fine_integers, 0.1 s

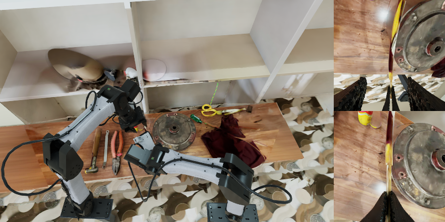R 225 29 128, 65 5 -76, 43 -85 32, 6. L 301 93 182, 0 -33 -94, 40 -86 30, 52. Camera -128 -43 963, 55 2 -83, 4 -100 -1
22476,2884,12827,26955,7964,10211,613,30074,9254,18157,27496,5803,-996,5199

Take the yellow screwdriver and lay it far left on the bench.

22793,3873,13488,26785,7677,10959,0,30222,9151,17950,27492,5757,-920,5276
